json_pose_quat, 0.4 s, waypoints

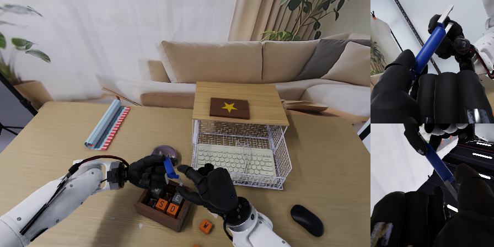R 343 -10 275, 10 100 0, -48 5 -88, 39, tips -5 -120 210, 7 -167 204, -20 -127 106, -7 -125 94, 13 -116 90. L 406 28 257, 13 -60 79, -10 -80 -59, 16, tips -11 140 204, 5 159 196, -19 130 106, -5 129 94, 12 123 88. Camera 93 -24 719, 70 1 -72, 1 -100 -1
{"right": {"position": [0.343, -0.010, 0.275], "rotation": [0.694, -0.674, 0.209, 0.143], "gripper": 0.039, "thumb": [-0.005, -0.120, 0.210], "index": [0.007, -0.167, 0.204], "middle": [-0.020, -0.127, 0.106], "ring": [-0.007, -0.125, 0.094], "little": [0.013, -0.116, 0.090]}, "left": {"position": [0.406, 0.028, 0.257], "rotation": [0.026, 0.077, -0.314, 0.946], "gripper": 0.016, "thumb": [-0.011, 0.140, 0.204], "index": [0.005, 0.159, 0.196], "middle": [-0.019, 0.130, 0.106], "ring": [-0.005, 0.129, 0.094], "little": [0.012, 0.123, 0.088]}}

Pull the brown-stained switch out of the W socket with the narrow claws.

{"right": {"position": [0.353, 0.006, 0.282], "rotation": [0.694, -0.674, 0.206, 0.144], "gripper": 0.037}, "left": {"gripper": 0.000, "index": [0.004, 0.160, 0.197]}}
